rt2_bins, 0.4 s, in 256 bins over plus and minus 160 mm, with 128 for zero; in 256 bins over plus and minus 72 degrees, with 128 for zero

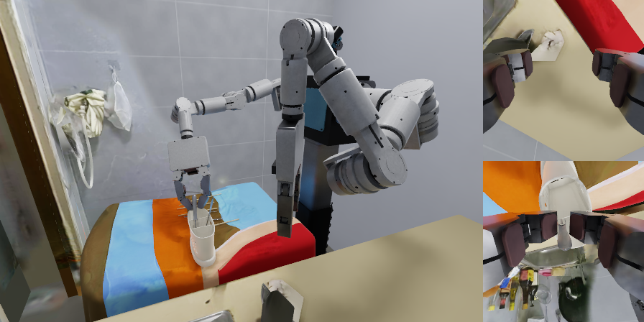R 652 128 150, 3 59 -80, -94 29 17, 20. L 444 444 256, -7 -4 -100, -67 -74 8, 102. Camera 759 927 631, -32 -88 -34, -94 34 0

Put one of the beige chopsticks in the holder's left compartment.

0 127 125 133 127 128 128 158 128 128 128 128 128 128 2
